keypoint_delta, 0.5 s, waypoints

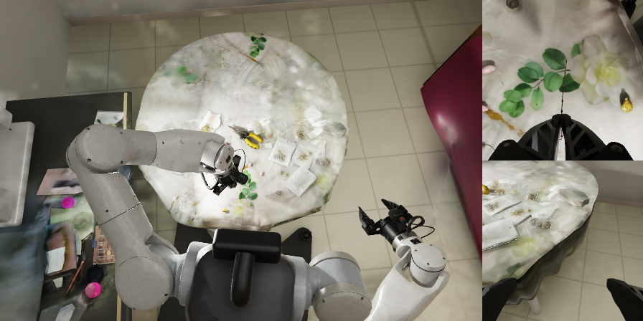R 433 1023 206, -25 59 77, 95 -1 31, 82. L -21 1071 296, 21 97 -12, -50 0 -87, 0. Camera 1140, 0 94 34, 100 -1 0

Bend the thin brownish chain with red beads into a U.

L486493502508500511499500506
